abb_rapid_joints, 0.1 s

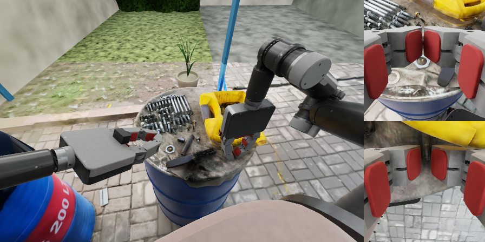R joints -36 62 -144 126 74 -121 -86, 299 -355 6, -4 0 -100, -19 -98 0, 18. L joints -117 -109 152 -122 -11 94 -13, 410 -88 140, 34 -76 -56, -91 -40 -1, 9. Torso joints 35. Base. Head -24 47. Camera 72 -33 572, 63 -27 -72, -41 -91 -1
T_ROB_R: MoveAbsJ [-36.4,62.1,-143.5,126.4,74.3,-121.0,-86.2], vmax, fine, tool0;
T_ROB_R: g_MoveTo 17.6;
T_ROB_L: MoveAbsJ [-117.1,-109.2,151.9,-122.5,-11.2,94.2,-13.0], vmax, fine, tool0;
T_ROB_L: g_MoveTo 8.7;
Set_torso [35.4];
Set_base [0.0,0.0,0.0];
Set_head [-24.0,47.0];

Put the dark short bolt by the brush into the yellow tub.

T_ROB_R: MoveAbsJ [-36.4,62.0,-143.4,126.4,74.3,-121.0,-86.1], vmax, fine, tool0;
T_ROB_R: g_MoveTo 20.0;
T_ROB_L: g_MoveTo 8.3;
Set_head [-23.9,46.9];
